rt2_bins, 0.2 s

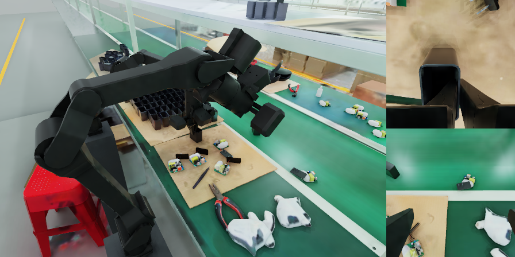R 353 -305 280, 75 0 -66, -1 -100 -1, 86. L 344 11 52, 0 1 -100, -99 -14 0, 0. Camera -23 -642 568, 41 72 -56, 87 -50 -1

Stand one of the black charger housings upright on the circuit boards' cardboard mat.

0 128 128 128 128 128 128 0 128 128 125 128 128 128 255
